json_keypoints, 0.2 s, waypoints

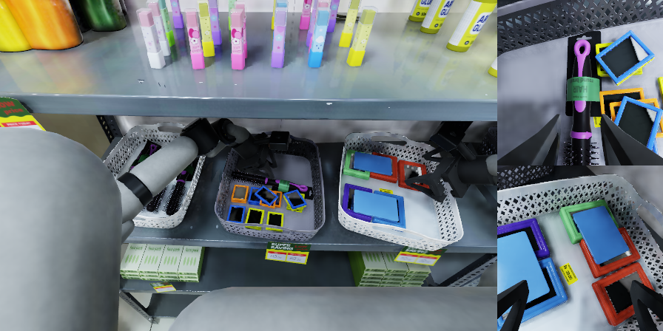R 457 -338 129, 64 38 -67, 68 -69 26, 86. L 517 1 64, -4 -62 -78, -96 25 -15, 34. Base. Camera 64 62 547, 70 0 -72, 0 -100 0
{"right": {"points": [380.5, -382.9, 209.2, 421.2, -301.2, 114.9, 493.3, -374.3, 142.7]}, "left": {"points": [521.7, 75.3, 157.7, 491.1, 7.5, 59.8, 542.3, -6.1, 67.9]}, "base": [0.0, 0.0, 0.000]}

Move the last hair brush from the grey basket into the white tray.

{"right": {"points": [380.6, -383.1, 209.1, 420.7, -300.8, 114.7, 493.7, -374.7, 142.6]}, "left": {"points": [521.6, 75.7, 157.1, 490.7, 8.1, 59.2, 541.7, -5.6, 67.0]}}
